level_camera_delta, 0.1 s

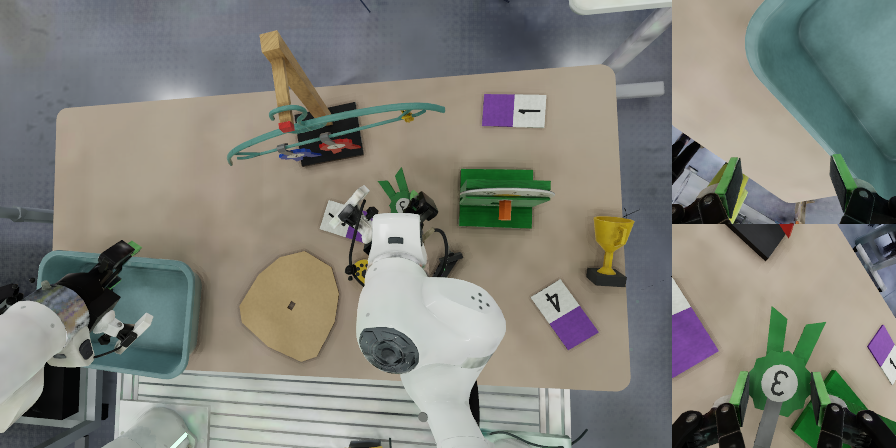R -25 782 73, 1 82 57, 68 -42 60, 58. L -532 709 -24, -5 92 40, -67 27 -70, 78. Camera 860, -19 98 6, 98 19 0

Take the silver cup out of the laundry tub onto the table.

R498498503501494496460 L484500490495498498501
